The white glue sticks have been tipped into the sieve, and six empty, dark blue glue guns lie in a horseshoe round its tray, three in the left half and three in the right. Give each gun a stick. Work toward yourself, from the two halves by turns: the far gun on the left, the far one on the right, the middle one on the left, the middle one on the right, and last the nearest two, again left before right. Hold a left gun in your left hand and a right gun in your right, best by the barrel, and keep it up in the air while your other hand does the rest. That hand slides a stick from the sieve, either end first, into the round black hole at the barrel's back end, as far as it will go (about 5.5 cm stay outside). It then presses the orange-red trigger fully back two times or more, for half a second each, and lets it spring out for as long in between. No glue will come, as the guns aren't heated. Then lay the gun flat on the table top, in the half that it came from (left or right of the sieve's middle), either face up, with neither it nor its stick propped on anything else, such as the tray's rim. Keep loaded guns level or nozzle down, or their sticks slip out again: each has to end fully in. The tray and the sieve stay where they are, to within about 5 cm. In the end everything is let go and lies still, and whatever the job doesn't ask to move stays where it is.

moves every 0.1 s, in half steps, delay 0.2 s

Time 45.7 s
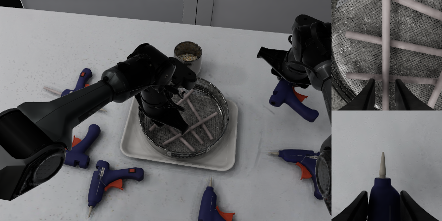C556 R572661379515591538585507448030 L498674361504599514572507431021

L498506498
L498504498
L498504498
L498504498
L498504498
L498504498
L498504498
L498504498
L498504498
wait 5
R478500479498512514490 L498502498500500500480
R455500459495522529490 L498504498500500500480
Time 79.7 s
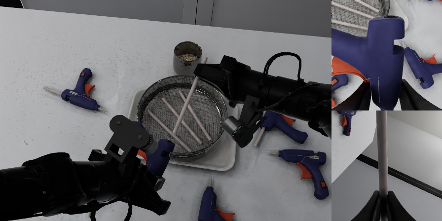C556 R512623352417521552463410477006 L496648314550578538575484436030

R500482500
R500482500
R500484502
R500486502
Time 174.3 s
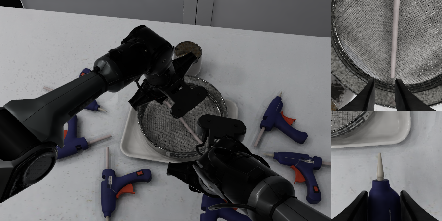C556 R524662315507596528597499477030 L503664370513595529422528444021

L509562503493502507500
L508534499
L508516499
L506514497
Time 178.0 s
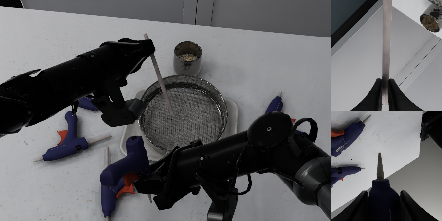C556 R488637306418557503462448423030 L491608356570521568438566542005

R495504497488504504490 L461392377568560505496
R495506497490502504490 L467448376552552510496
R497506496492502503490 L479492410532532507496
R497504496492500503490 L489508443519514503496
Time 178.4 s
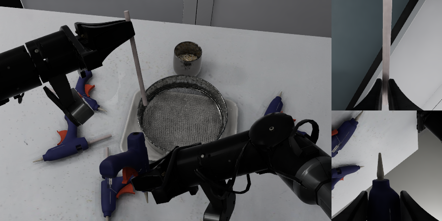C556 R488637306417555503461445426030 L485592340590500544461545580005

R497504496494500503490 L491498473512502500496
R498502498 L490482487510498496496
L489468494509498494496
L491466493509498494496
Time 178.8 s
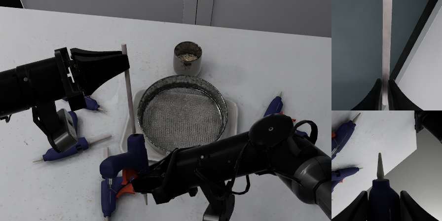C556 R487638305416554501462442428030 L485598334593502537465539585005

L491464493509498494496
L491466493507498495496
L493470495507498495496
L494480499503498495496
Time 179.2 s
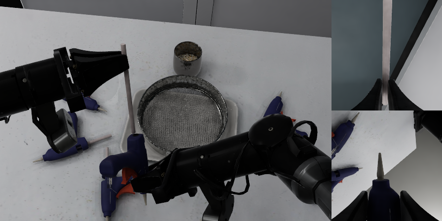C556 R487638305416554502462442429030 L485596333593500537465537586005

L496486501
L498492502
L500496502
hold
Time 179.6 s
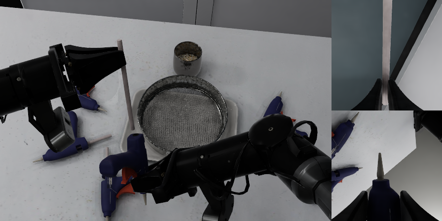C556 R487638305416554502462442429030 L484594333593498538466537586005

hold
hold
hold
hold
hold
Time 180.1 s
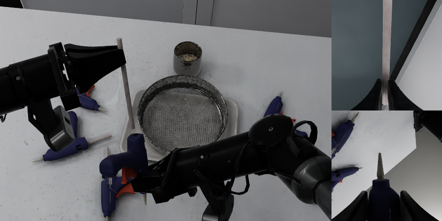C556 R487638305416554502462442429030 L484593333593498538466537586005

L506506497
L509512492500502502496
L509518490
L506524487
L504524489
L503522491
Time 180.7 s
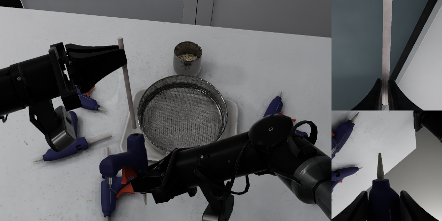C556 R487638305416554502462442429030 L485594332593497537466537587005

L503514491
L503512493
L503510493
L501512494
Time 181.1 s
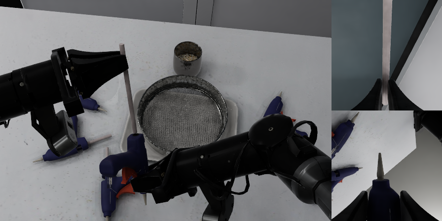C556 R487638305416554502462442429030 L485595332593497537466536587005

L501512494
L501508494
L501504496
L501504496
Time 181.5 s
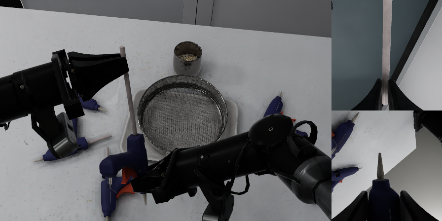C556 R487638305416554501462442428030 L485595331593498537466536587005

L501504496
L501504494
L501504494
L501502494
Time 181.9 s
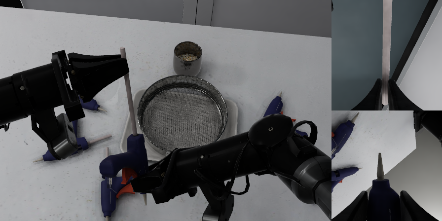C556 R487638305416554501462442428030 L485595331593498538466536587005

L501502494
L503502493
L503502493
L503502491
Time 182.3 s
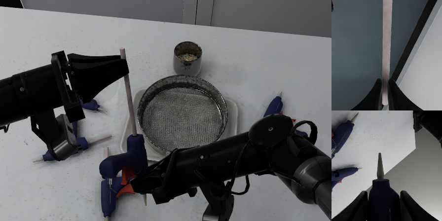C556 R487637305416554501462442428030 L485595330592498538465536587005

L502504498492502499496
L501508504486502498496
L498514514475502496496
L498520525469502495496
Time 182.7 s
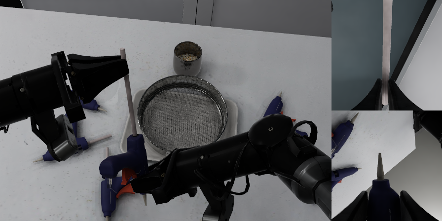C556 R487637305415553501462442428030 L485596330592499539464537586005

L501516518475504496496
L501508508485506496496
L502502502496506499496
hold
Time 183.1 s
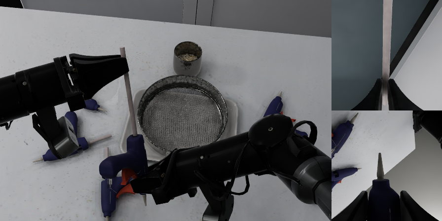C556 R487637305416554501462442428030 L484598333592502539465548580005

L504498497
L504498497
hold
hold
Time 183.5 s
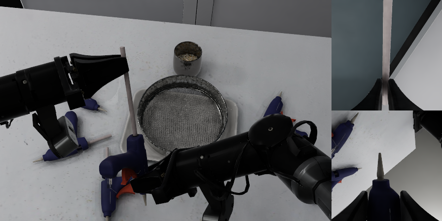C556 R487637305416554501462442428030 L485598333592502538466548580005

hold
hold
hold
L500510510486500498496
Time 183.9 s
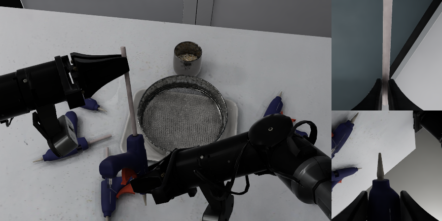C556 R487637305416554501462442428030 L485598333593502538466549581005

L497522521471500497496
L499532529461502496496
L501536528459504499496
L502532514470504501496
L504528501482502501496
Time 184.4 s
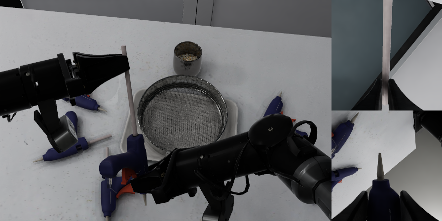C556 R487638305416554501462442428030 L485602337593507536468563571005

L504526485494500501496
L504528477500500502496
L506538464504500501496
L509548454507502503496
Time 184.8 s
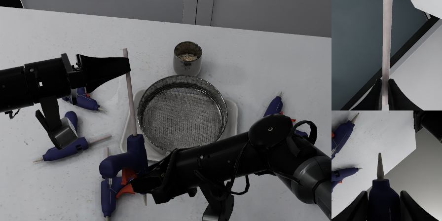C556 R487638305416554501462442428030 L484604338593508536468568566005

R498496502 L511558445505502503496
R497490507 L512568439
R497490505 L511564443501502504496
L503542459504496497496
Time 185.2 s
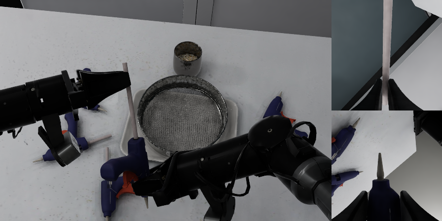C556 R487638306415553502462441429030 L485612331593509535468566568005

R501504494 L501532467506494497496
R501504494 L500526474506494497496
R501502494 L501516482
R501502494 L500510490
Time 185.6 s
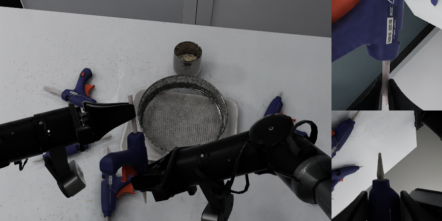C556 R487637306415553502461441429030 L486618325593507536468566568005

R499500494 L501506492
R497498494 L501506492
R497500496 L499506492
R497500496 L499506492
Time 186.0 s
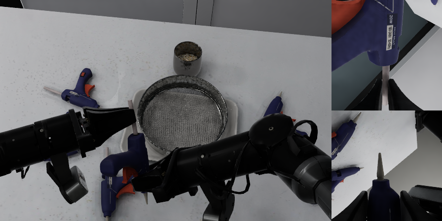C556 R488638306416554502461442428030 L486618325593506538468566568005

R497500496 L499506494
L501506496
L501504496
L502504498
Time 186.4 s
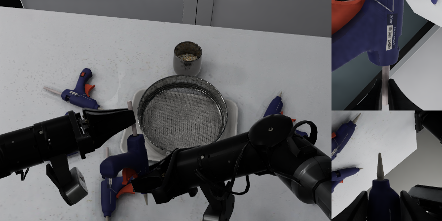C556 R488638305416554502461442428030 L486619324592505538468565568005

hold
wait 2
L500502500498502500522
L500502498498502500522
L500502500498500500515
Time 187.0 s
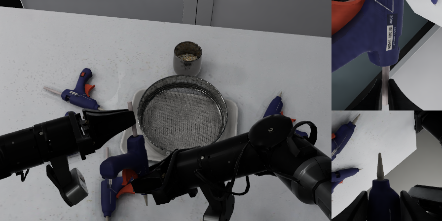C556 R487638305416554501462442428030 L486619324592506538468565569011

L497500505
L497498507
L497498507
L497498507
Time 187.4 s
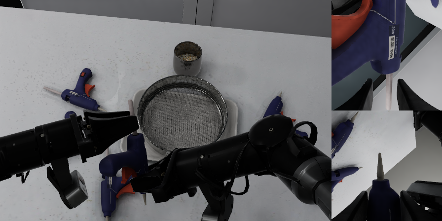C556 R487638306415553502461441429030 L487619323593506536469565569026

L471484507
L446470507
R515506520514500489490 L446478493471500486540
R527510542527504481490 L460492476443502475540
R546510571546506470490 L480510467417500465536
R560506591555510467490 L492522463404498461517
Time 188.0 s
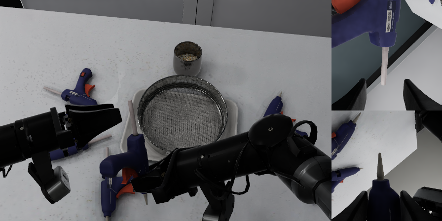C556 R488638307418556504460446426030 L479616323592506538471576559059

R556502584550508469490 L498528464398498460506
R548498567538508475490 L499526468398496458500
R529498540522504486490 L498522466397494456500
R518498521513504494490 L498522466397494456500
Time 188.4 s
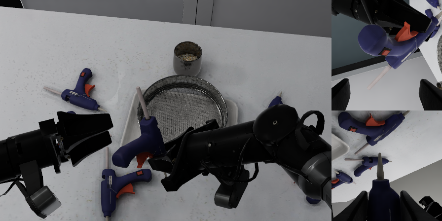C556 R496640319428566522450474417030 L478621317593507536489599509076

R510498513508502497490 L504520473406494459500
R508500509 L511516480417494463500
R507502507 L526508496447496476500
R507502507 L536506510474498488500
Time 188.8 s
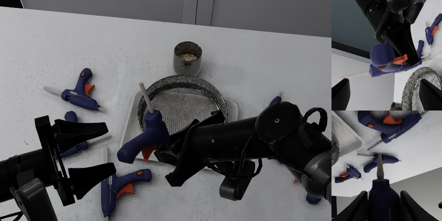C556 R497639321429566525450479416030 L478624311593506536511590457076

R507502505 L527506514489498498500
R505502503 L514502514
L504498512
L504498510
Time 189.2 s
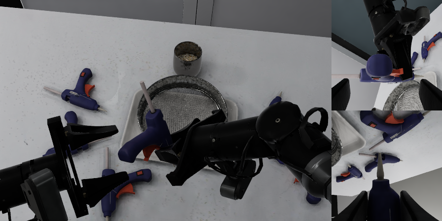C556 R498639322430566526449480416030 L483625311593506536515583446076

L503498508
L501500508
L501500506
L501498504
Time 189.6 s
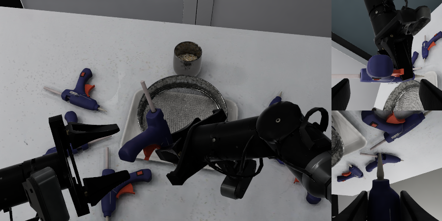C556 R498640322430566527449480416030 L483625312593506536515583446076

hold
hold
hold
hold
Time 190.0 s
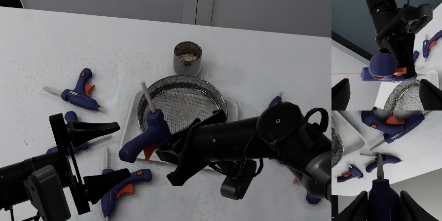C556 R498640321430566527449480416030 L483625312593506537515583446076

L526500510501498496500
L550500520
L559500525
L553500524
L531502515500498498460
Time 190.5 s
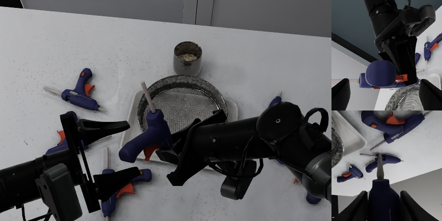C556 R498640321430566526449480416030 L489625315593505537517583447076

L513502508500498498460
L502500502500500498462
L500496502500500498482
L500498498500500500493
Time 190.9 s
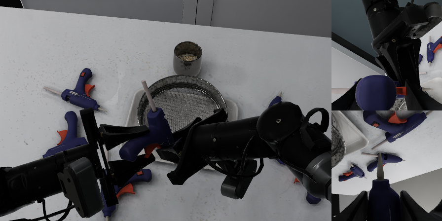C556 R498640322431567527449481416030 L493626317592504538518583447032

R496496501
R496496501
R498496500
R498496500 L500500498500502500506
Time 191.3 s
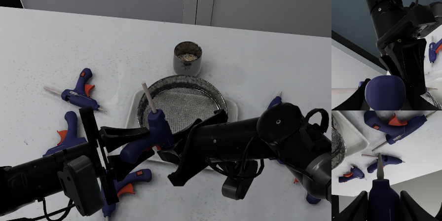C556 R499640322431567527449481416030 L493625317592504538518583447029

R496496501
R498496500
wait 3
L502500498500500500540
L500500498500500500540
L500500500500500500531
R502506500 L500500500500500500511
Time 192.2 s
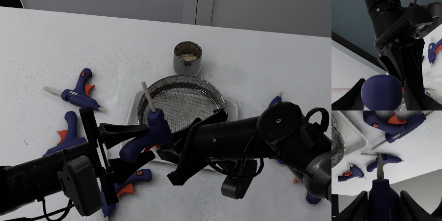C556 R498639322430566527449481416030 L493625317593504537517583447061

R502506500
R502506500
R502506500
R502506500
